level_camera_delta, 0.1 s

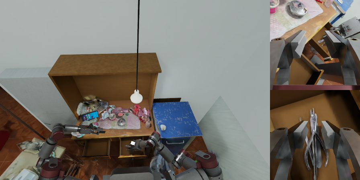R -38 1251 428, -46 85 24, 33 -8 94, 26. L -276 1040 484, 75 62 23, 58 -46 -67, 35. Camera 1200, 0 73 68, 100 -1 0

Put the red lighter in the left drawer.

R499446504501500501501 L500500500500500500501
